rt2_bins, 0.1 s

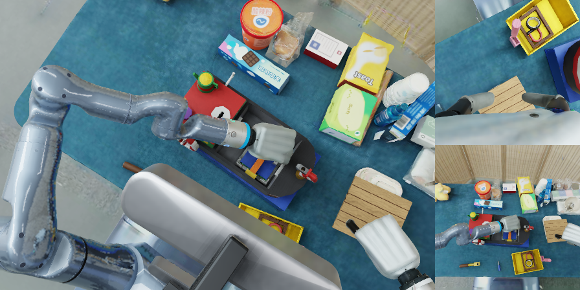R 343 -277 240, -16 6 -99, 36 93 0, 38, tips -16 99 120, -28 133 136, -31 81 85, -49 78 81, -63 79 64. L 403 -5 147, -21 -4 -98, 33 -94 -4, 11, tips 12 102 109, 35 118 132, 29 80 71, 47 78 67, 63 84 55. Camera 216 14 1083, 14 10 -99, 58 -82 0

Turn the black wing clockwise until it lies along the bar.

0 128 128 128 128 128 128 144 128 128 128 128 128 128 128 128 128 128 128 128 128 128 128 128 128 128 128 129 124 255 128 128 128 128 128 128 128 128 128 128 128 128 128 128 128
